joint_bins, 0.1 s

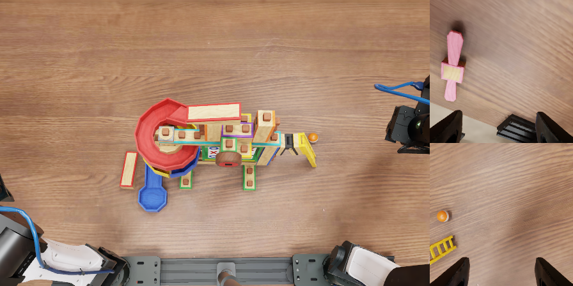R joints -21 78 74 -69 -1 -3, 270 -355 220, 28 -9 -95, -32 -95 0, 49. L joints 57 102 78 -75 -5 24, 144 495 121, -16 -10 -98, 54 -84 0, 55. Camera 26 42 910, 31 -2 -95, -1 -100 2

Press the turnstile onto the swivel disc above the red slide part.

128 128 128 128 128 128 134 133 133 129 132 124 140 152
